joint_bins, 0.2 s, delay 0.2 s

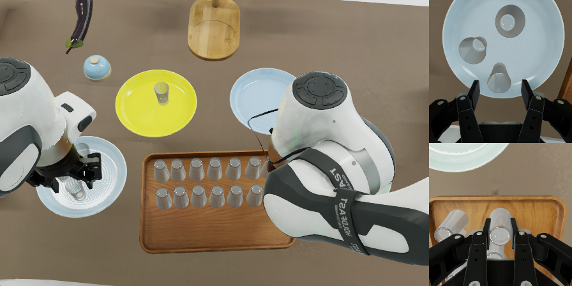R joints 15 -9 26 -148 6 140 122, 324 -121 56, 1 -1 -100, -99 -10 -1, 27. L joints -25 -30 -4 -165 -2 137 -34, 306 276 68, 0 0 -100, 19 -98 0, 61. Camera -16 3 850, 49 1 -87, 6 -100 2

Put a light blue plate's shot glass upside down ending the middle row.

128 128 128 128 128 128 128 1 129 128 127 128 128 128 128 179
